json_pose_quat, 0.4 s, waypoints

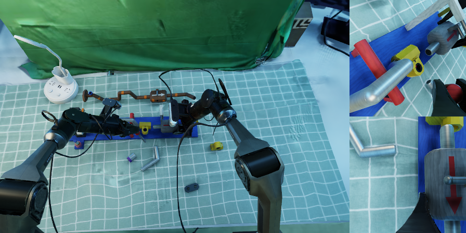R 415 -57 56, -2 52 -86, 100 1 -2, 52. L 384 93 110, 16 -74 -66, -53 -63 57, 18. Camera 48 -27 902, 43 -3 -90, -3 -100 2
{"right": {"position": [0.415, -0.057, 0.056], "rotation": [0.197, -0.677, -0.685, -0.183], "gripper": 0.052}, "left": {"position": [0.384, 0.093, 0.110], "rotation": [0.371, 0.883, -0.221, 0.183], "gripper": 0.018}}

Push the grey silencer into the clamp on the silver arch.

{"right": {"position": [0.428, -0.051, 0.041], "rotation": [0.200, -0.680, -0.679, -0.190], "gripper": 0.039}, "left": {"position": [0.381, 0.087, 0.115], "rotation": [0.380, 0.877, -0.232, 0.181], "gripper": 0.002}}
